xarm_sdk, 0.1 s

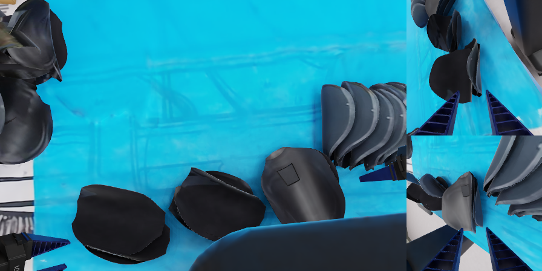R 248 -260 136, 5 61 -79, 16 -79 -59, 40. L 172 263 114, 19 -72 -67, -79 29 -54, 45. Camera 139 35 849, 28 -3 -96, -10 -99 0
right.set_servo_cartesian([247.7, -260.3, 135.5, -143.2, -8.0, 5.6])
right.set_gripper_position(325)
left.set_servo_cartesian([171.9, 263.1, 114.3, -141.2, -31.2, -132.8])
left.set_gripper_position(370)

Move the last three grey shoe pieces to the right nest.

right.set_servo_cartesian([249.1, -272.8, 161.4, -143.4, -8.1, 5.7])
right.set_gripper_position(332)
left.set_servo_cartesian([169.1, 279.3, 138.5, -141.4, -31.3, -132.7])
left.set_gripper_position(375)
